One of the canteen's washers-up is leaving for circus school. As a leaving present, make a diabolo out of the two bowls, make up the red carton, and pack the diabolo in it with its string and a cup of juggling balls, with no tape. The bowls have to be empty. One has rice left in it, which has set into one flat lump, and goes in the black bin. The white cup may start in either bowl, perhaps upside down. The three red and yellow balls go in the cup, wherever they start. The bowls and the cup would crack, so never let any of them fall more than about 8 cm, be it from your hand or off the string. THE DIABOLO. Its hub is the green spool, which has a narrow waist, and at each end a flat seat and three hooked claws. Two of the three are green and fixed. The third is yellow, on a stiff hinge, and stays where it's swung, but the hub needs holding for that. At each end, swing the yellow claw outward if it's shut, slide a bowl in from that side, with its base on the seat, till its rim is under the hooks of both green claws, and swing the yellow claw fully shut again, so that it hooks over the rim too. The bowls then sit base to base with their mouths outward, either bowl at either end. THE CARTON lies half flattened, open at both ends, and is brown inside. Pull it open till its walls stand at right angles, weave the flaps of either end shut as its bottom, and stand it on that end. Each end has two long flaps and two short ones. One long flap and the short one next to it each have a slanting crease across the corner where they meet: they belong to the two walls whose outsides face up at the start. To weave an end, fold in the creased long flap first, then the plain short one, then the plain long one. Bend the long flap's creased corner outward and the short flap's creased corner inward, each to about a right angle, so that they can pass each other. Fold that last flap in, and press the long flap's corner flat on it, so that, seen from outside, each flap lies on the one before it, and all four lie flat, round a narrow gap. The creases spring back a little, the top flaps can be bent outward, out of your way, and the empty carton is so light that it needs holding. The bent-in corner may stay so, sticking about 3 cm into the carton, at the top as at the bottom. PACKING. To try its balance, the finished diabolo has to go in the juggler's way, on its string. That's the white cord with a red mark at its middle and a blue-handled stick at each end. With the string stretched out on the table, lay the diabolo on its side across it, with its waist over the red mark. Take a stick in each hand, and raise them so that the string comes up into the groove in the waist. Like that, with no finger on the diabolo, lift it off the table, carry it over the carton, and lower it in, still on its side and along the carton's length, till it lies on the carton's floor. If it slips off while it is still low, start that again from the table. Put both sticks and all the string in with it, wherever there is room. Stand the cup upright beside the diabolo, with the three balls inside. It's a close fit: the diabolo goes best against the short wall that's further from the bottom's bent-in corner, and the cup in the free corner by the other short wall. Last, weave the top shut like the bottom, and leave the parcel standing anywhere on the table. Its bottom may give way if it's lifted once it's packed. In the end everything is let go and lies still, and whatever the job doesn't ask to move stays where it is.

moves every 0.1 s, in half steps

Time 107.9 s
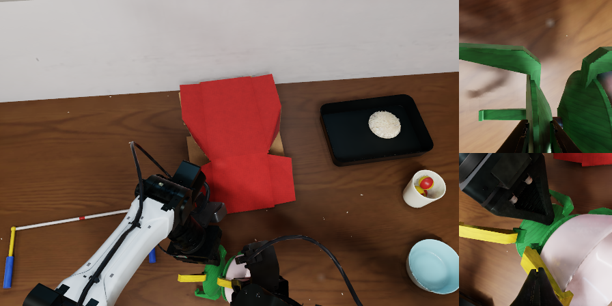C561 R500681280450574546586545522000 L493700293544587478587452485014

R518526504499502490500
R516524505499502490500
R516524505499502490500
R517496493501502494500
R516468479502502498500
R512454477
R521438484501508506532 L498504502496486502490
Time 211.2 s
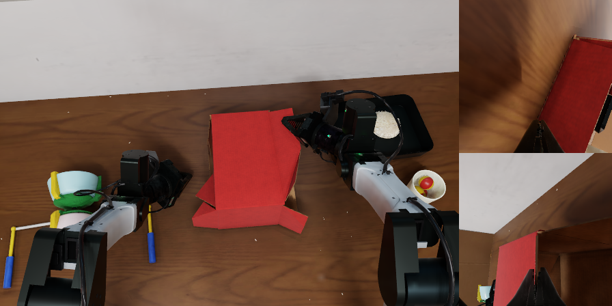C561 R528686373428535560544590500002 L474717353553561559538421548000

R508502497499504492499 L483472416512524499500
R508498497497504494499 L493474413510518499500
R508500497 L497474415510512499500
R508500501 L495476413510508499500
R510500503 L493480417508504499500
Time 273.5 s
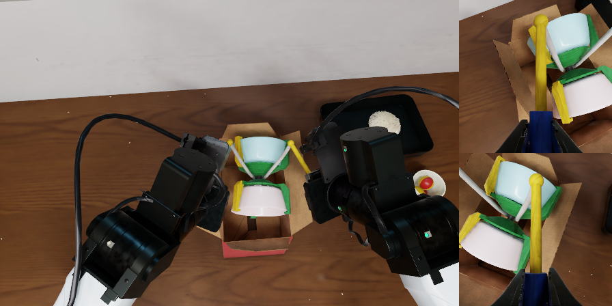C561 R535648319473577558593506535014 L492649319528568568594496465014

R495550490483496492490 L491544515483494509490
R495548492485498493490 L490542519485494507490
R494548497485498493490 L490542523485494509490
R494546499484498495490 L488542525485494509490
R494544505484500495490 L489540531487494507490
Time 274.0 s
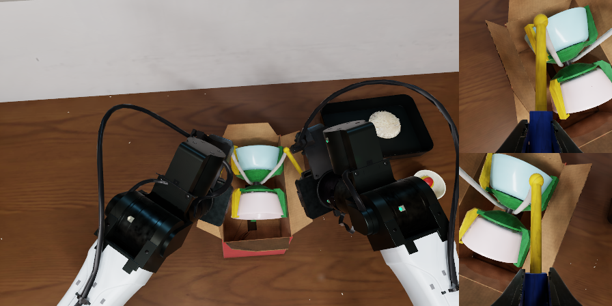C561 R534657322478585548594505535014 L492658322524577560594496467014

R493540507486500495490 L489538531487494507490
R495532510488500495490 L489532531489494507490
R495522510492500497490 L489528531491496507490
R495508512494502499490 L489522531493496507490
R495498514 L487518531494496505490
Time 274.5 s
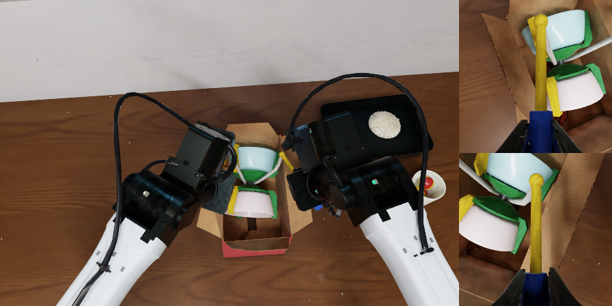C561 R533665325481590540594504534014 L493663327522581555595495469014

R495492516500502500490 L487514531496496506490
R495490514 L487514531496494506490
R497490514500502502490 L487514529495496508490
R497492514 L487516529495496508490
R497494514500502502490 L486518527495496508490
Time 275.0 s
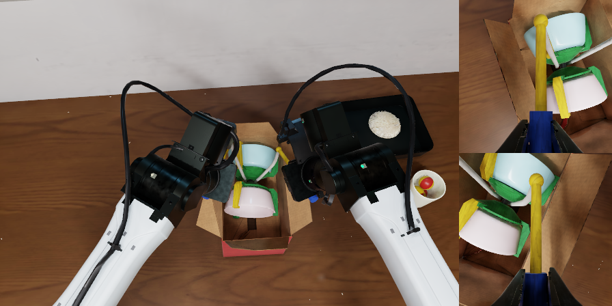C561 R532667329482591539594504534014 L493665331520583553596495471014

R499496512498502500490 L486520527495498508490
R499498514 L486522525495498508490
R499498512498502500490 L486526525493498507490
R499500510498502500490 L486528523493500507490
R499500508498502500490 L486530521493500509490
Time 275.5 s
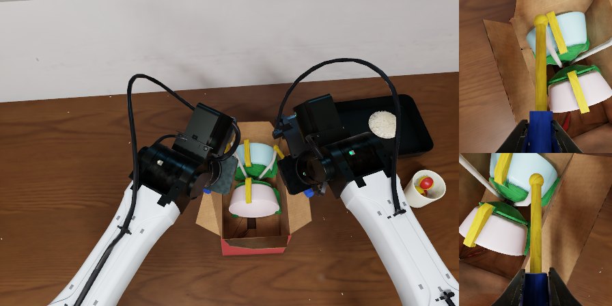C561 R531670333484592535594504533014 L493668334519584550596495472014

R502502504496502500490 L487530517493500509490
R502502502 L485530513491500509490
R502500500 L483530509491500509490
R502504498496500502490 L485534507491500509490
R502508498 L488538505491502509490
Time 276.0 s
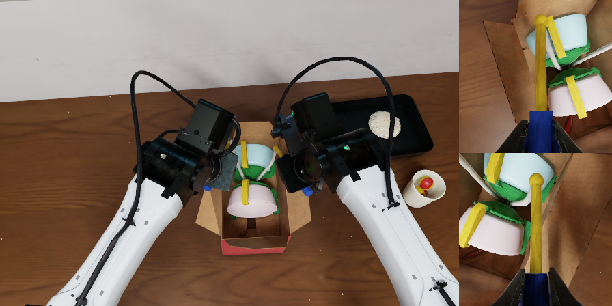C561 R531672334485593534594503533014 L493669336518585549596495472014

R500510498496500500490 L488542505489502509490
R500508496496500500490 L488542505489502509490
R500508496 L486542505489500509490
R499506494 L486536503491500509490
R499502494 L486532503491500509490
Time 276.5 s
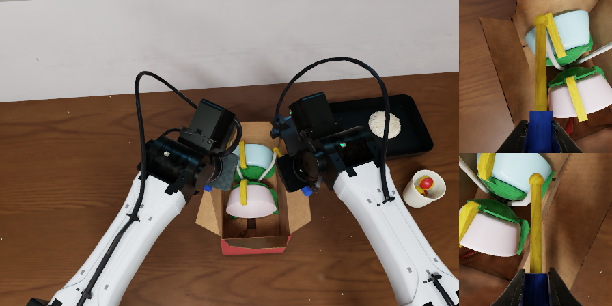C561 R532674334487594532595503533014 L493671337517586547596496472014

R499500494 L486530503491500509490
R499500492 L486530503491500507490
R499502492 L486528503493500507490
R499500492 L486526501493500507490
R499500492 L486526501493500507490
R499500492 L486526501493502507490
R499502492 L486526501493502507490
R499500492 L486526501493500507490
R499502492 L486526501493500507490
R499500492 L486526501493500507490
R499502492 L486526501493500507490
R499500492 L486526501493500507490
R499502492 L488526501493502507490
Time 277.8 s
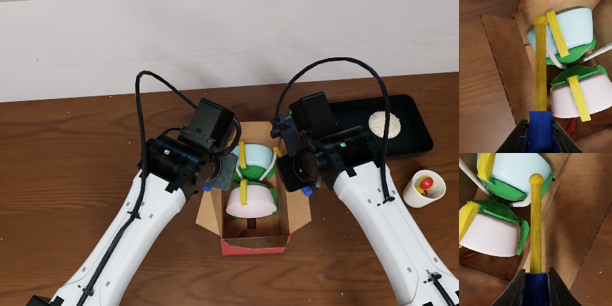C561 R532674334487594532595502533014 L492673337516587546596496473014

R499502492 L492524499494502505490
R499502492 L496516498
R499502492 L496510496
R499502492 L496510496
R499502492 L496510496
R499502492 L496510496
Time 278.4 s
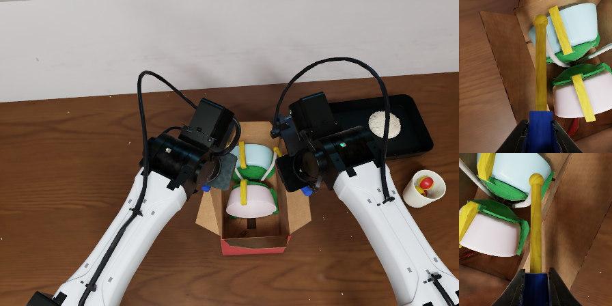C561 R532674334487594532595502533014 L492674337516588545596497472014

R499502494 L496510496
R501498494 L496510496
R500496496 L496510496
R500496496 L496510496
R500496496 L496508498
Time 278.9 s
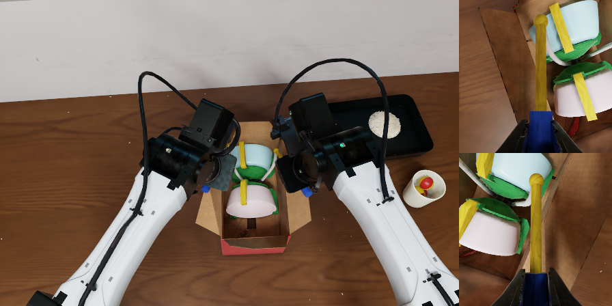C561 R532675334487594531595502533014 L492675337515588544596498472014

R500496496 L498504498
R500496496
R500496496
R500494498
R500494498
R498494498
R498494498
R512494501501494512490 L514510503506488504490
R526494502502488522490 L529518509511474507490
R536492503503484530490 L541524514515462511490
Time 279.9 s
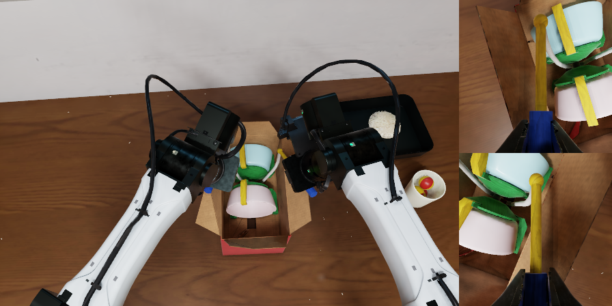C561 R536676335481593530594508533014 L494677337511588546597500476014

R532488501505478535490 L545526512517456512490
R524486500505472537490 L536526519519452512490
R522488500505470539490 L532516529525452508490
R510490499506476529490 L521510534524462504490
R494494496504482518490 L513510533522472500490
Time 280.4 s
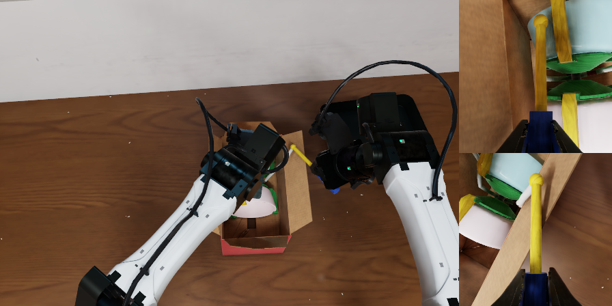C561 R543675336461587530587525542014 L500687339493586551599510497014

R484496495501486510490 L505508531518482498490
R488494497501492506490 L502510522514488499490
R492494499502494504490 L499520514508492503490
R494496499 L499516510506494503490
R494496499 L499514510504494502490
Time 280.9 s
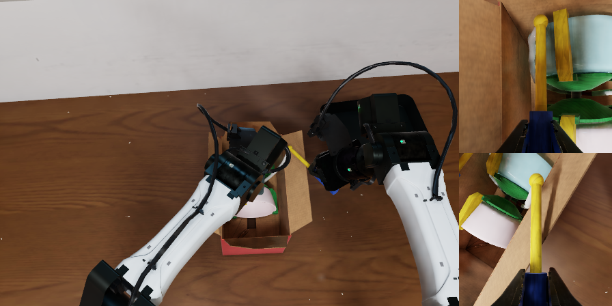C561 R542675335458586529585527545014 L501690342492583555600509501014

R494496499 L499514510504494500490
R494496499 L499514512506494501490
R494496499 L499516510506494501490
R496496500 L499516510504496500490
R496496502 L499514508504496502490
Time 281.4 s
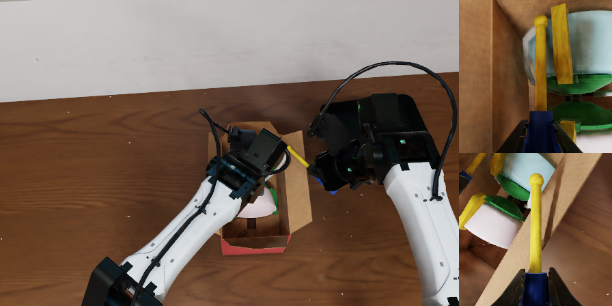C561 R542675335457586528585527546014 L501693343492583555600509501014

L499508508504496502490
L499504508504496500490
L499500508506496501490
L499500508506496501490
L497500506504496500490
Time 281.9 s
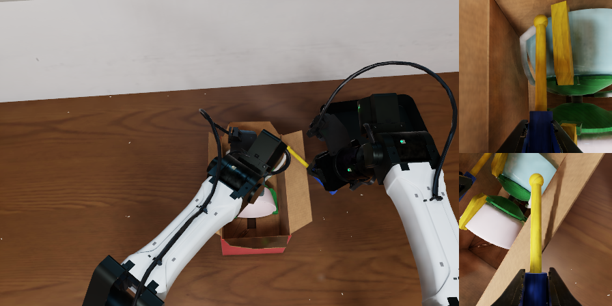C561 R541675335456585528584528546014 L501694343492583555600509501014

L497498506504496500490
L499498506504496500490
L499498506504496500490
L499498506504496500490
L497498506504496500490
L499498506504496500490
L499498506504496500490
L497498506504496500490
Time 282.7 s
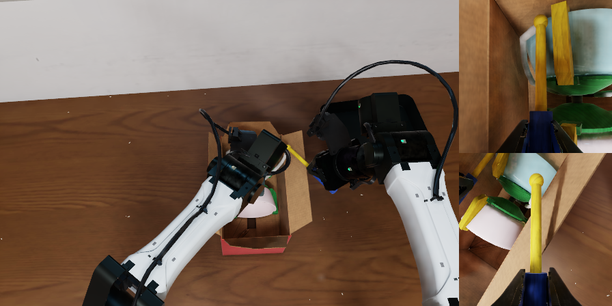C561 R541674335456585528584528546014 L501694343492583555600509502014

L499498506504496500490
L499498506504496500490
L497498506504496500490
L499498506504496500490
L499498506504496500490
L499498506504496500490
L499498506504496500490
L497498506504496500490
L499498506
L500498504
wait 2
L500498502502498500514
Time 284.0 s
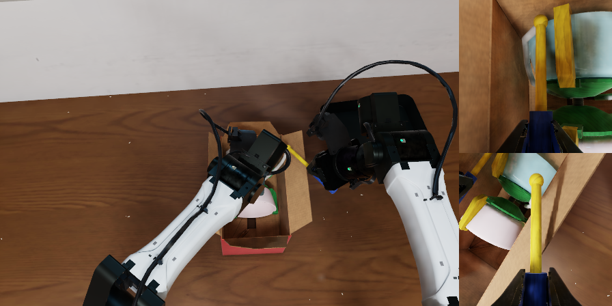C561 R541674336456585528584528546014 L501694343491582556600509503015

L500498502502498500514
L500498502502498500512
hold
hold
hold
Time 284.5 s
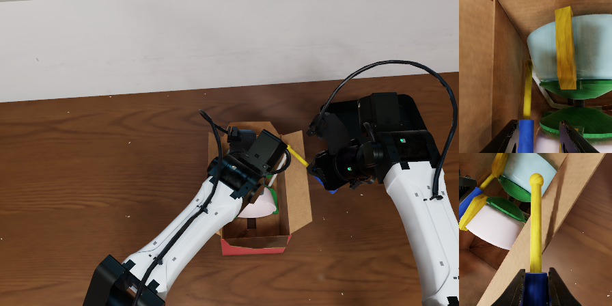C561 R541674336456585528584528546014 L501694344490582556600509504027

hold
hold
L501472486506500501500
L502446474512500501500
L500442472512500501500
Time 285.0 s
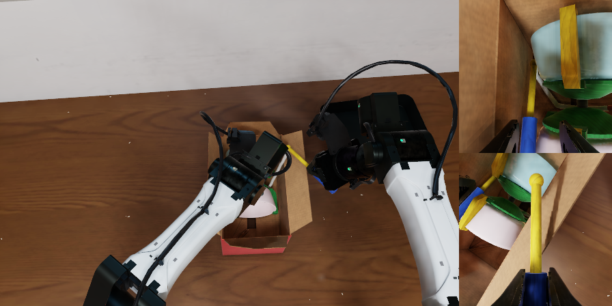C561 R541674336456585528584528546014 L501694343488581557599511505027

L503414464518502498500
L500392458522500496500
L497402464520500496500
L500404458520500498500
L496410449518500500500
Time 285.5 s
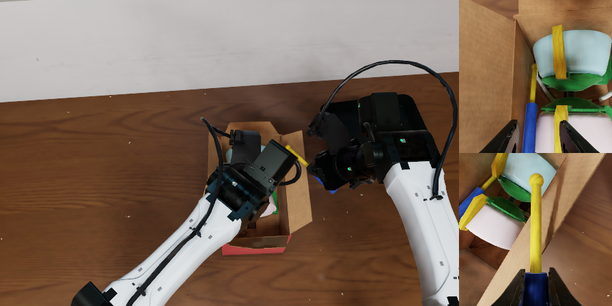C561 R541674336456585528584528546014 L502681337489575565599510505027

L496416448516500499500
L489408443519496492500
L479406440519492486500
L477418442517492485500
L468438453510488475500
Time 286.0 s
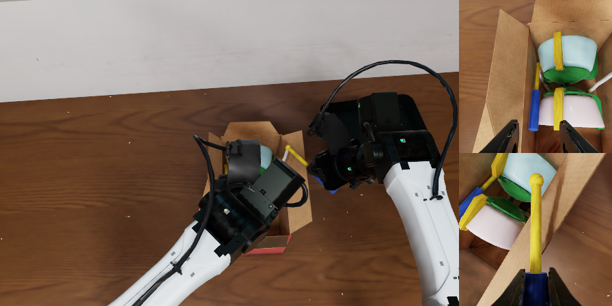C561 R541674336456585528584528546014 L501668328490569572600505508027

L455460460503484464500
L449476465496482455500
L449480467494480447500
L453482468493482445500
L457486466493484443500
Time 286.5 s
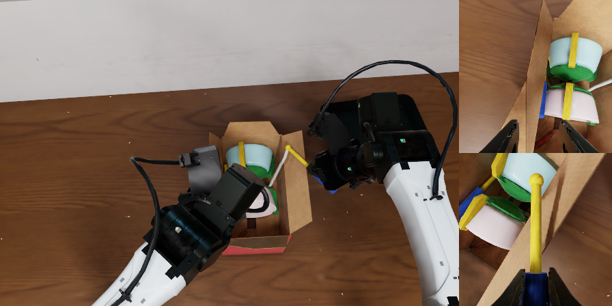C561 R541674336456585528584528546014 L491666323498571570596481523027

L459486466491484443500
L461488465491484443500
L465488465491486443500
L465488463491486443500
R486506503503512492490 L465488463491488443500
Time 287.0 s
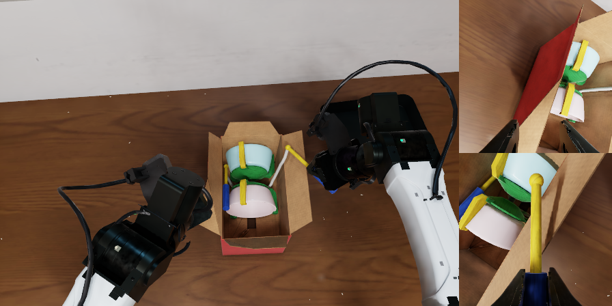C561 R541674336457585529584527546014 L480666320510573568580454538027

R469510507503524484490 L467488463493488443500
R459516505504536478490 L469488463493490443500
R460524495500544476490 L471490461491490445500
R470522493500550474490 L473490464491490443500
R478514498504554472490 L475488464493492443500
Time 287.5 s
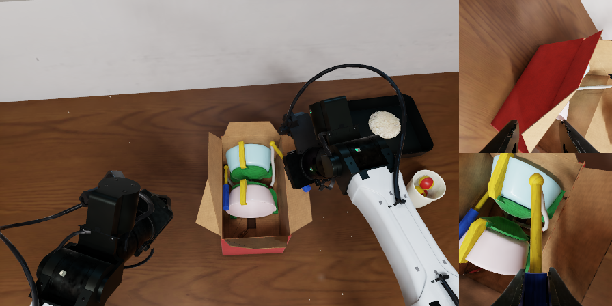C561 R530677338472589537593515533014 L468666316522571567555434552027

R480514502507556470490 L475488462495492443500
R481516506509556471490 L477486462495494443500
R483522517509556471490 L495486467498500458500
R482522521511554471490 L514484475498506472500
R494526524510544477490 L524484482502510482500
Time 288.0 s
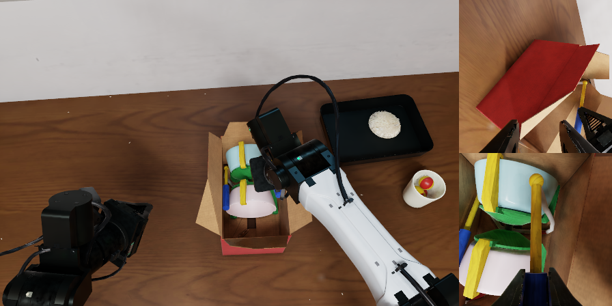C561 R521682338497591541600499510014 L463665313532567567533426558027

R506530525511532485490 L517486485503508488500
R516530523511522491490 L513486487503508492500
R515530517509516493490 L509488487504506494500
R516538505503510492490 L509488487504506494500
R516540497499508490490 L509488487504506494500
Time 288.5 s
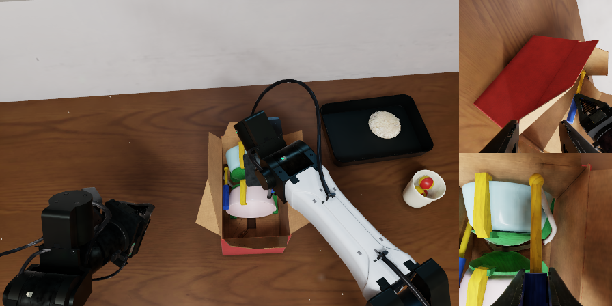C561 R520685342503588547600497501014 L464665312534567566532425558027

R516540497497508490490 L509486489504506494500
R518538498497508492490 L509486489504506494500
R516542497497506492490 L509486489504506494500
R516542497497506492490 L509486489504506494500
R516544495497506492490 L509486489504506494500
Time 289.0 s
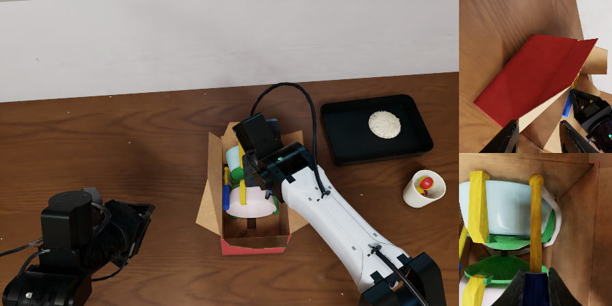C561 R519688343503588547600497500014 L464665312535566566532425558027

R516540495497506492490 L507488489502504496500
R517534493497506492490 L505494492
R517528491497506492490 L502500496
R517524491499506492490
R517524491499506492490
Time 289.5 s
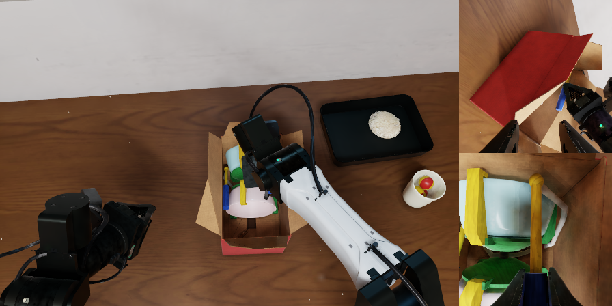C561 R519690344503589546600496500014 L465663311537565567532424556027

R519524492499506492490
R519522492499506492490
R519522492499506492490
R519520492499506492490
R519520492499506492490
R519520494499506492490
R519520492499506492490
R517520491499506492490
R517520491499506492490
R519520494499506492490
R519520494499506492490
R519520494499506492490
R517520493499506492490
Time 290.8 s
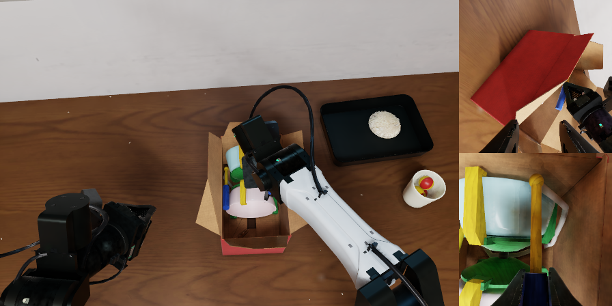C561 R519690344503589546600496500014 L465664311537565567532424557027

R517520491499506492490
R517518493499506494490
R515516493499504494490
R515516493499504494490
R513516493499504494490
R513516491499504494490
R515514493497504494490
R515514493497504494490
R513514493499504494490
R511514491499504494490
R513514491497504494515
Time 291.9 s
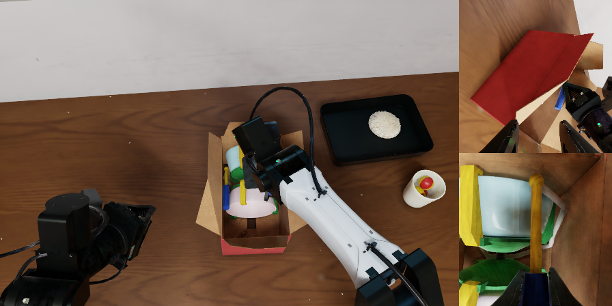C561 R520691344504588546600495500015 L465664311537565567532424557027

R515514493497504494515
R515514493499504494512
R513514493499504494500
R513514493499504494500
R513514493499504494500
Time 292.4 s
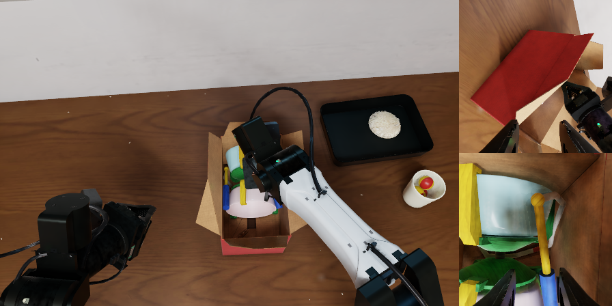C561 R520691343505589546600495500028 L465664311537565567532424557027

R513514493499504494500
R513514493499504494500
R514484479504504494500
R511448467512504497500
R508412457520504500500
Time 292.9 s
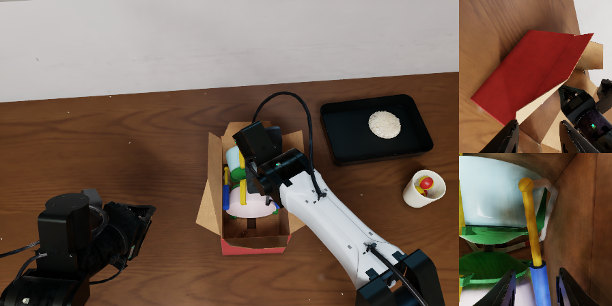C561 R522691340509589546600491498028 L465664311537565567532424557027

R502380452528502504500
R503370444532502507500
R508378434530502505500
R522384434524502498500
R538386437521504494500
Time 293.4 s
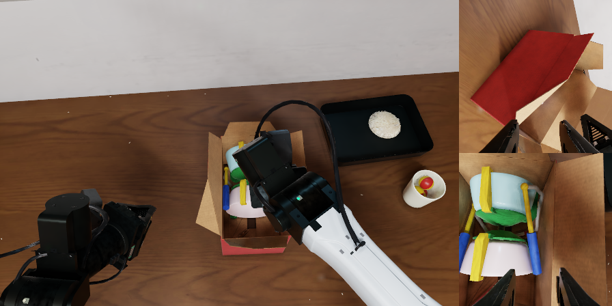C561 R524670328508581558600492498028 L465664311537565567532424557027

R559404467509504491500
R568412498503502490500
R573420516497500490500
R557440515497498494500
R553468517491494493500
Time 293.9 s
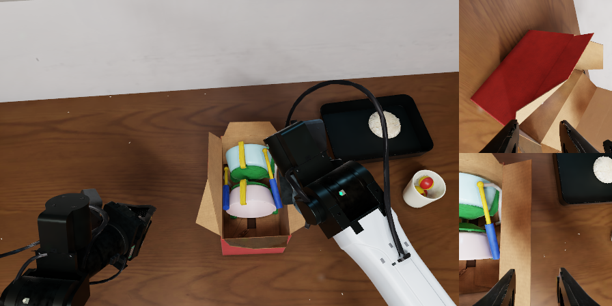C561 R538658326517582554598483494028 L465664311537565567532424557027

R559492517483492490500
R575500518479492488500
R549494516487490493500
R547496514486490497500
R553504515484490497500
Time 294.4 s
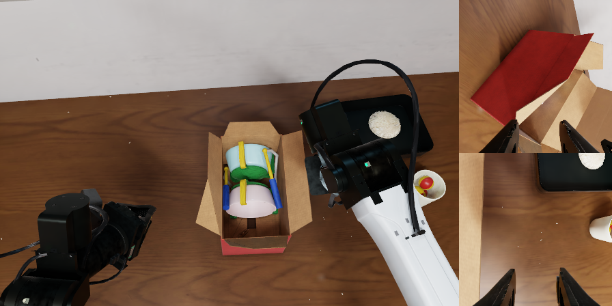C561 R552661329524587542597475497028 L465664311537565567532424557027

R571514516480492496500
R549508512484490499500
R549508514486488501500
R553506517486488503500
R569512518482490502500
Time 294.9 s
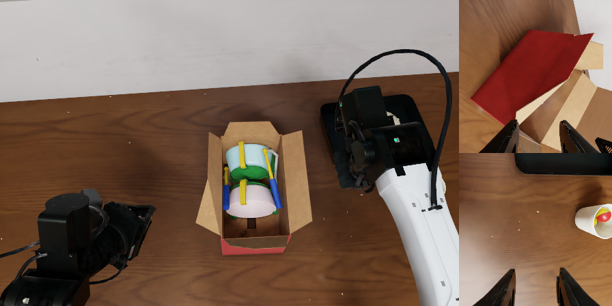C561 R566666331526592530596472501028 L465664311537565567532424557027

R549508514486490503500
R547512516488488505500
R551512516487488509500
R567516518485490509500
R547512514489490507500
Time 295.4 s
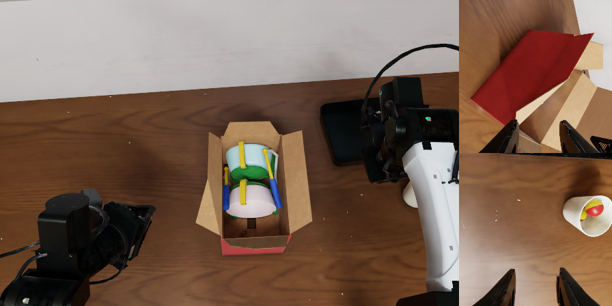C561 R579671333525595519597474505028 L465664311537565567532424557027

R543518516491490509500
R545522518491490511500
R561532519489492511500
R545524516491492509500
R539528515493490509500
